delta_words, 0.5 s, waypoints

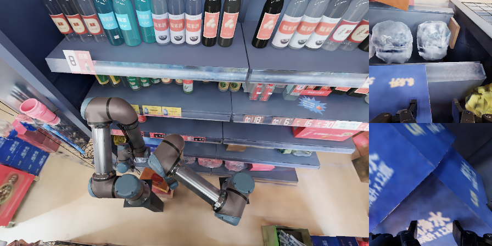R -267 1315 532, -52 14 85, 62 74 26, 54. L -466 1272 554, -9 71 70, -99 -13 1, 54. Camera 729, -2 83 55, 100 2 0

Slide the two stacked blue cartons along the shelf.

R right 2 up 2 away 23 tipaway 0 close 1 L right 2 away 22 tipaway 0 open 1
